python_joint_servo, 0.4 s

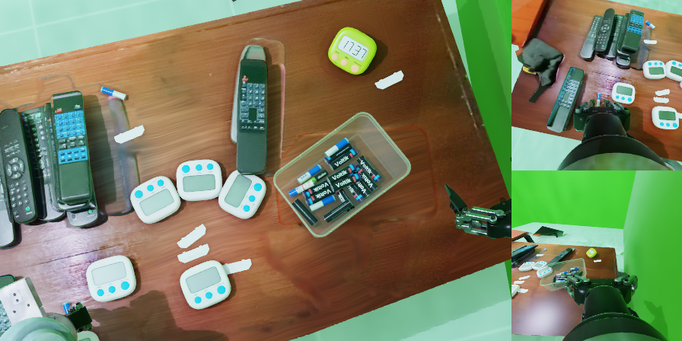R joints -88 70 48 107 11 -24 -28, 423 -325 168, 79 23 -56, 28 -96 -1, 103. L joints 77 -50 -10 -108 -89 33 -59, 291 302 27, 24 9 -97, 35 -94 0, 29. Camera 175 22 1219, 26 -3 -97, -10 -99 0
right.servo_j([-1.532, 1.223, 0.837, 1.869, 0.192, -0.415, -0.493])
right.gripper.move(0.103)
left.servo_j([1.349, -0.867, -0.177, -1.884, -1.546, 0.575, -1.035])
left.gripper.move(0.029)

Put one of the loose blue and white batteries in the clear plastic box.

left.servo_j([1.296, -0.817, -0.089, -1.834, -1.567, 0.510, -0.997])
left.gripper.move(0.000)
